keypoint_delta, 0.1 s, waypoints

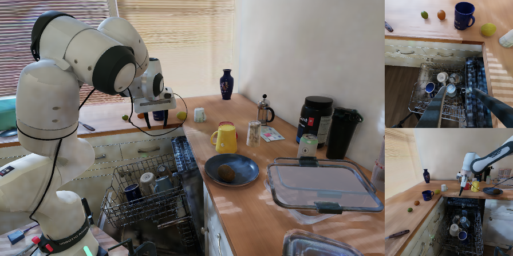R -199 412 987, -6 97 25, 97 -1 24, 66. Camera 517, -2 40 92, 100 4 0

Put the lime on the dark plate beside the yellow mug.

R487499521498500498507499500
